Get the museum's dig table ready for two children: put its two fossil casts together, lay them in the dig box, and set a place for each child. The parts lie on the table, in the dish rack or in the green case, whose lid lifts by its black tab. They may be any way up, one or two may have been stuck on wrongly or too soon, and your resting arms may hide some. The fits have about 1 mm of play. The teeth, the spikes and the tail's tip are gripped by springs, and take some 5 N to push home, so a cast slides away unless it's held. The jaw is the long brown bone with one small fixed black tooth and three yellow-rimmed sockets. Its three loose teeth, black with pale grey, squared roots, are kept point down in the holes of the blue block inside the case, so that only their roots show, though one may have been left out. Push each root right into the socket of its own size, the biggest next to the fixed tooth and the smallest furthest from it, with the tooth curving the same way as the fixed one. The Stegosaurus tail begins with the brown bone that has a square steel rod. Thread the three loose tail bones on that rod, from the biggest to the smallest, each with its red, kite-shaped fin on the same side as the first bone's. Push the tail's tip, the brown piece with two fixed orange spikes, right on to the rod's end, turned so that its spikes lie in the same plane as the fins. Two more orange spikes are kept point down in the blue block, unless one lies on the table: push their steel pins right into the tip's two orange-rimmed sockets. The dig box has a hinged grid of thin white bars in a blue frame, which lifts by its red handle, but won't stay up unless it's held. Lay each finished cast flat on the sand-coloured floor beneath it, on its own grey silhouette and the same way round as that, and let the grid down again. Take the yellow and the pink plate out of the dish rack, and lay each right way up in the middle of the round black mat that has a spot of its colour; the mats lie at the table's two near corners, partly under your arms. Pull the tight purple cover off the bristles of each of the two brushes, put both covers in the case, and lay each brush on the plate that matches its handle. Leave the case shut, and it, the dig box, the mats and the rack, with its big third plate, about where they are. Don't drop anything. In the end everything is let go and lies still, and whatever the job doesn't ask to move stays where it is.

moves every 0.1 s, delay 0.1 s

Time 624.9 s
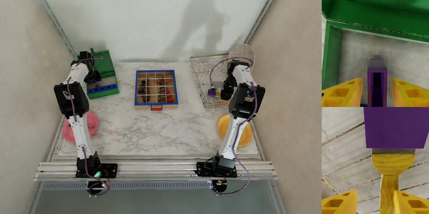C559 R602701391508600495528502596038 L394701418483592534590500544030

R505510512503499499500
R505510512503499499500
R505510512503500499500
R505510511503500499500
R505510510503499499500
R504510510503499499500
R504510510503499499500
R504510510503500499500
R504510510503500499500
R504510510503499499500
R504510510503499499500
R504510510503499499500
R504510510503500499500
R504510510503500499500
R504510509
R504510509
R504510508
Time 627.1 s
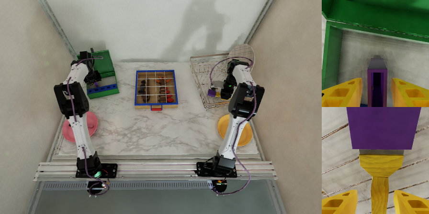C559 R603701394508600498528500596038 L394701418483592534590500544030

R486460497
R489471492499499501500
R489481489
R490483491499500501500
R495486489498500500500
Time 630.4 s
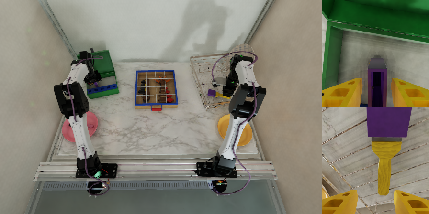C559 R602693391507600496528502596038 L394701418483592534590500544030

R508530512501502496500
R510529517503502496506
R511533516502502497506
R510531513501502497500
R507529511500501498500
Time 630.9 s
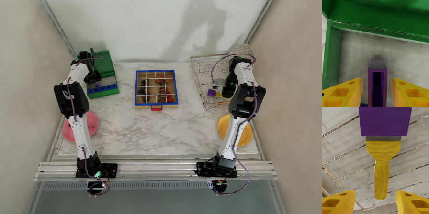C559 R603696392510599497528500596043 L394701418483592534590500544030

R505527508
R505526508499502499500
R501518507499501501500
R498511506499500503500
R499511506
R499511506
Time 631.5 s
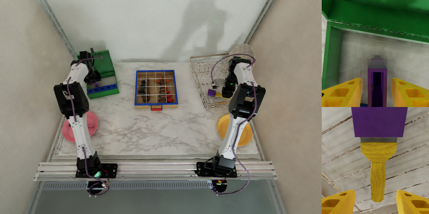C559 R604697393510599498528499596043 L394701418483592534590500544030

R499513505
R499514504
R499514504
R499514504
R499514505
R499514505
R499514504
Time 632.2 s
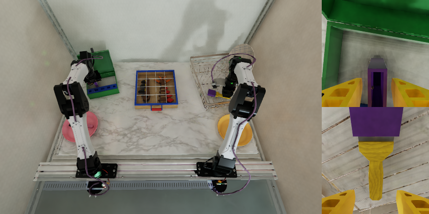C559 R604696394510599499528498596043 L394701418483592534590500544030

R499513502
R499513502
R499513502
R499513502
R499513502
R499511502
R500507502
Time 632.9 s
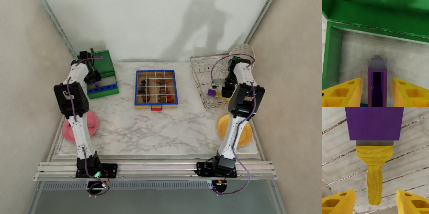C559 R604698394509600497528500596043 L394701418483592534590500544030

R500502502
R500499502
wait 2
R504503503502502498500
R507507504504503496500
R508511504504503496500
R508513503504502496500
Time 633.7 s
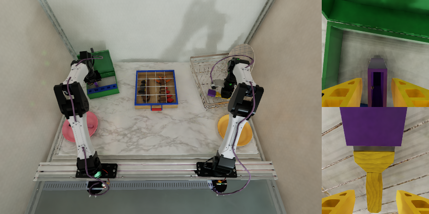C559 R603702394508600496528502596043 L394701418483592534590500544030

R509506506505501496500
R509501507505501496500
R508497507505502496500
R508497507505503496500
R505497505503501498500
R501496503502500499500
R502496503
R502496503
R502496504
R502496503
R502496504
R502496503
R502496503
R502497503
R502497503
R502496503
R502496503
R502497503
R502497503
R501499502501500500480
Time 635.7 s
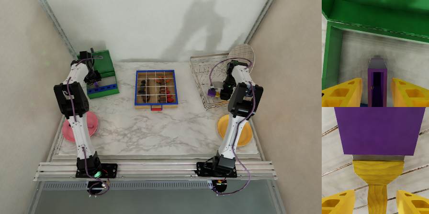C559 R603704393508600496528502596043 L394701418483592534590500544030

R500500500500500500480
R500500500500500500466
R500500500500500500476
R500500500500500500484
R500500500500500500484
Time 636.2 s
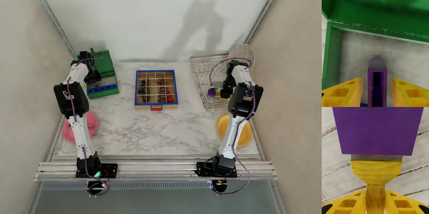C559 R603704393508600496528502596018 L394701418483592534590500544030

R500500500500500500484
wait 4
R499492500499500500490 L506476498501500500500
R499484501497500499490 L512451497502500500500
R498472502 L526445487502508495500
R497466500 L537444481503515491500
R497451495502500498490 L555453475506525487509
R497439493507500496490 L567466476508533485509
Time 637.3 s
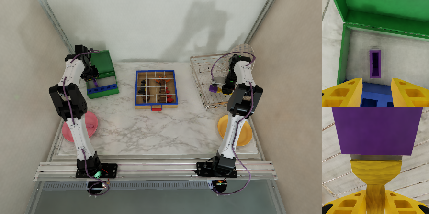C559 R604695397509600498528500596017 L397685414487591539592496540032

R489439490511500499490 L574478475508538483511
R481430492518498502490 L575478480511539482507
R459439474512496513490 L576476475510540480509
R439457457503493523490 L577475468508540479506
R425476450497491530490 L577472467509540478509
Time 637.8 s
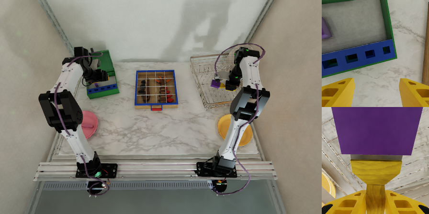C559 R599678391503600506527494596017 L419676401520588542597476502048

R418487444493490534490 L577472464508540478507
R415487446493491536490 L576472461507540478510
R414481449494492537490 L576472459507540478506
R411479457493495536490 L575467459508540477509
R409481461490498536490 L574461460510540477506
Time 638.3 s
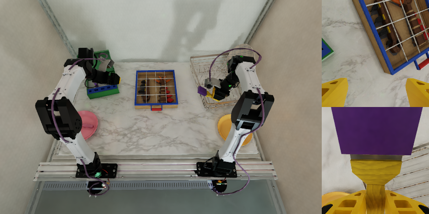C559 R572676371465593492517514598017 L443666390555576535582459459062

R407491472487499534490 L573466460507540477510
R408499480485500533490 L572470460505539476507
R408499486484500531490 L570468459505539476509
R409503491483501530490 L569471458504538476506
R411502495483501529490 L565486465500532479506
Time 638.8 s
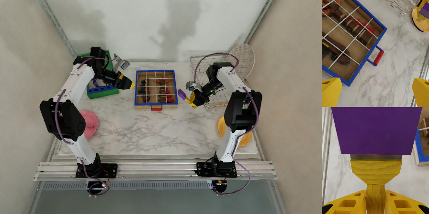C559 R538677362435572474501535594017 L468654377580558512545453424076

R414498498485501529490 L561500472497525481500
R425494500487502526490 L548506481497516488500
R435491502489502524490 L538508488499509492500
R452489505493502519490 L527509495500505494500
R464488506496502516490 L521506498499503495500
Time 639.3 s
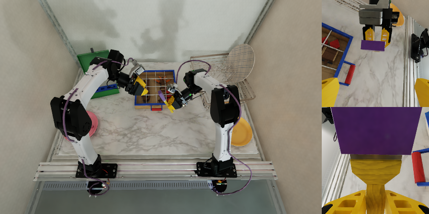C559 R510681359421546460487551585017 L485653368587549492520451415079

R477488505500502512490 L515499500501503495500
R485489504502501510490 L512496499502503495500
R489491503502501507490 L510497498500503495500
R491492501501501506490 L509498497498502496500
R496492500501501503490 L506499500497502496500
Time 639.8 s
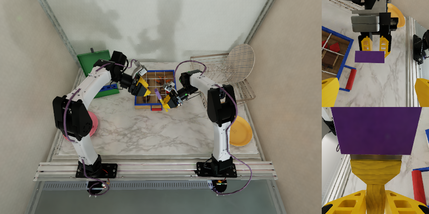C559 R505679360417539461484552584017 L488655369587548493519453414079

R501491499502501501490 L504500504497501497500
R501491499 L504500503497501497500
R501491499 L504500503497501497500
R499491497 L505500502497502497500
R499491497 L505500502497502497500
R499491497 L505500502497502497500
R499491497 L505500502497502497500
R499491497 L506500502497502497500
R499491497 L505500502496502497500
R499491497 L505500502496502497500
R500491498 L505501501496502497500
R500493499 L505503501496502497500
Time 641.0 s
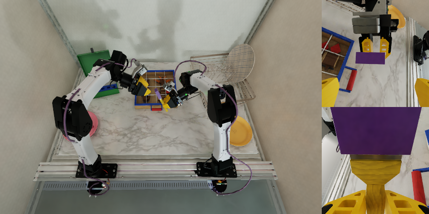C559 R505679360417539461485551584017 L488654369587548494519454413079

R500495499 L505503501496502497500
R499496499 L505503500496502497500
R499496499 L505503501496502497500
R499496499 L505503501496502497500
R500496499 L505503500496502497500
R500496500 L505503501496502497500
R500496500 L505503501495502497500
R500496499 L505503501495502497500
R499496499 L505503500496502497500
R499496499 L505503501496502497500
R500498500 L517509499492505493500
R500500501500500500490 L529515498488508488500
R500500500 L533521498487508488500
L533525496488507489500
L528520495492505493500
